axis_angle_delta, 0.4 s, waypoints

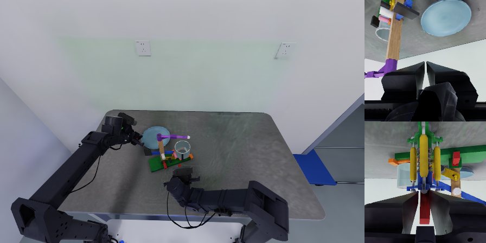R 282 -21 119, 87 16 -47, -18 98 1, 14. L 399 180 260, 62 -41 -67, 55 84 0, 0. Camera -75 -39 849, 70 1 -71, 2 -100 0

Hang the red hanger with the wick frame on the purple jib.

right position: -0.1 -0.1 3.5; rotation: 0.22 0.97 -0.01 0.1; gripper: 0.0
left position: 0.0 0.0 0.0; rotation: -0.10 0.25 -0.96 0.1
